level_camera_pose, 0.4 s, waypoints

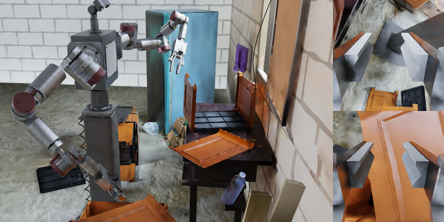R -204 887 1320, 42 81 41, 31 29 -90, 33. L 50 500 2111, -20 83 -51, -88 -39 -29, 33. Camera 851, 0 34 94, 100 0 0
R449722580542581541531529410033 L512625778480583449412461471033

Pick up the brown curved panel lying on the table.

R469717596537582544571506429034 L512625778480584449412461471034
